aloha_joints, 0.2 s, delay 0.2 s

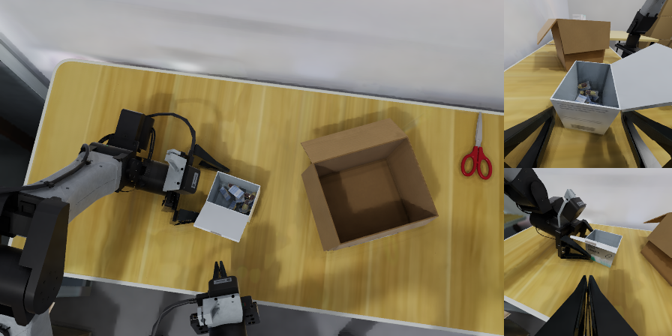R joints 83 109 51 7 65 47, 196 48 85, 93 16 -33, 18 -98 2, 5. L joints -14 129 72 -25 74 79, 335 59 36, -20 -94 -28, -98 19 5, 93. Camera 166 -7 862, 25 0 -97, 0 -100 0
[-0.250, 2.248, 1.252, -0.433, 1.283, 1.371, 0.95, 1.448, 1.905, 0.890, 0.125, 1.126, 0.813, 0.05]

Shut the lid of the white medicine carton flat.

[-0.264, 2.212, 1.217, -0.334, 1.273, 1.297, 0.60, 1.375, 1.923, 0.865, 0.251, 1.061, 0.717, 0.05]
